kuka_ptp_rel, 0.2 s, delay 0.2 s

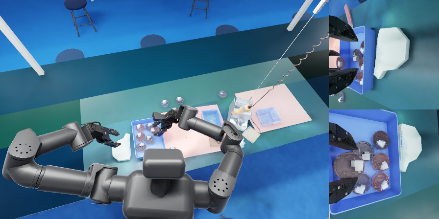R joints -71 -30 83 -98 -31 42 49, 425 74 88, -12 55 -83, 98 21 0, 63. L joints -5 124 -29 -135 -114 -9 27, 306 286 164, 17 -47 -86, 94 35 0, 61. Camera -90 -11 1272, 50 2 -87, 8 -100 2

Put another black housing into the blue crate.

R: PTP_REL {A1 1.68, A2 0.12, A3 0.54, A4 1.67, A5 1.21, A6 -2.13, A7 -0.54}
R: GRIP(52.4)
L: GRIP(60.1)
